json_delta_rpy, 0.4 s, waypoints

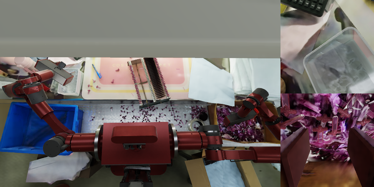R 125 -644 86, -28 -27 -92, 29 -94 19, 37. L 448 413 279, 58 -2 -81, -50 -80 -34, 92. Base. Camera 65 -20 1036, 28 0 -96, -2 -100 0

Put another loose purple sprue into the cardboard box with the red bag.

{"right": {"position": {"x": 50.9, "y": 34.3, "z": 134.0}, "rotation": {"roll": 6.9, "pitch": -0.6, "yaw": 4.1}, "grip": 0.39}}
